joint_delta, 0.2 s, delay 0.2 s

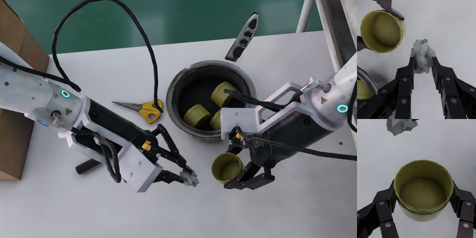R joints 105 -67 -118 55 -39 -51 4, 337 5 94, -15 56 -81, 99 6 -14, 61. L joints -81 45 62 -69 82 75 30, 320 93 128, -9 -57 -82, -72 60 -34, 21. Camera 149 -2 701, 44 17 -88, 8 -99 -15

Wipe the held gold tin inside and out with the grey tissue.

R500500500500500500500489 L626377458589404487524489
